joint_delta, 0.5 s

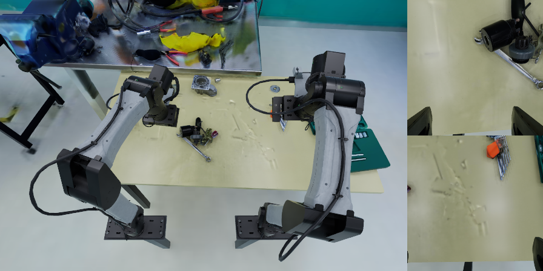R joints -12 76 99 -84 -5 -10, 275 -271 321, 48 -1 -88, 0 -100 1, 98. L joints -19 91 88 -72 -3 -12, 321 126 206, 27 -4 -96, -12 -99 1, 65. Camera -119 -14 845, 51 0 -86, 0 -100 -1

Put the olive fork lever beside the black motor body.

L382753631557525395476
